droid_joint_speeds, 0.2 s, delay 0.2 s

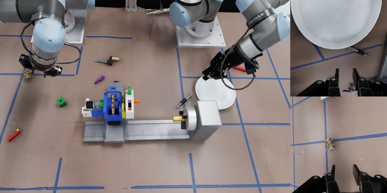R joints 92 -87 120 -110 -117 192, 393 -346 127, -20 -47 -86, 5 87 -49, 39. L joints -56 -83 -134 -72 61 -37, 383 313 117, 5 -55 -83, 96 -20 18, 29. Camera 869 17 792, -49 6 -87, 2 100 5

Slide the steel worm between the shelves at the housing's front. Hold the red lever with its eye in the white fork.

[-0.10, -0.09, 0.20, -0.26, 0.00, -0.39, 0.55, 0.10, 0.00, 0.00, -0.05, 0.12, 0.11, 0.68]
